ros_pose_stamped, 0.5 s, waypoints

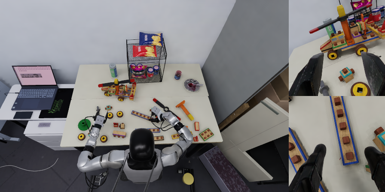R 332 -75 80, 32 61 -73, 84 -53 -8, 49. L 332 277 174, 98 -20 -3, -20 -93 -31, 49. Camera -157 8 1169, 53 -2 -85, -1 -100 2
right_pose: {position: {x: 0.3320, y: -0.0749, z: 0.0802}, orientation: {x: -0.821, y: -0.436, z: -0.304, w: 0.210}}
right_gripper: {position: 0.0491}
left_pose: {position: {x: 0.3322, y: 0.2772, z: 0.1738}, orientation: {x: -0.692, y: 0.184, z: -0.697, w: 0.042}}
left_gripper: {position: 0.0494}

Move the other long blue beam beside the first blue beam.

right_pose: {position: {x: 0.3526, y: -0.0469, z: 0.0593}, orientation: {x: -0.765, y: -0.518, z: -0.319, w: 0.212}}
right_gripper: {position: 0.0501}
left_pose: {position: {x: 0.3323, y: 0.2769, z: 0.1739}, orientation: {x: -0.692, y: 0.185, z: -0.697, w: 0.042}}
left_gripper: {position: 0.0504}
